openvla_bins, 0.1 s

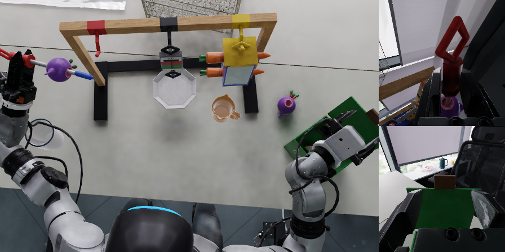R 361 1 733, 81 -53 24, 58 79 -21, 63. L -326 -139 696, 36 -83 -43, -29 33 -90, 18. Camera 927, 0 -25 -97

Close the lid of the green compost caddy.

129 127 128 128 128 128 184 128 128 128 128 128 128 2
